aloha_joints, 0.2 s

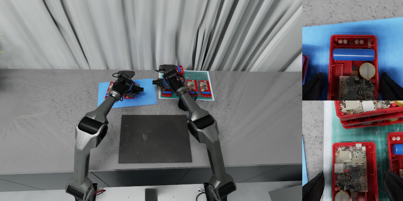R joints 22 134 -130 -13 64 28, 542 -96 35, 51 -3 -86, -4 -100 0, 71. L joints -24 124 -109 13 53 -30, 518 124 17, 55 1 -84, 0 -100 -2, 71. Camera -95 18 821, 56 -2 -83, -1 -100 2
[-0.420, 2.164, -1.904, 0.232, 0.919, -0.529, 0.71, 0.384, 2.341, -2.276, -0.230, 1.117, 0.482, 0.72]

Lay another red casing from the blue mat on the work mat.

[-0.420, 2.164, -1.904, 0.232, 0.919, -0.529, 0.70, 0.397, 2.201, -2.236, -0.227, 1.124, 0.455, 0.71]
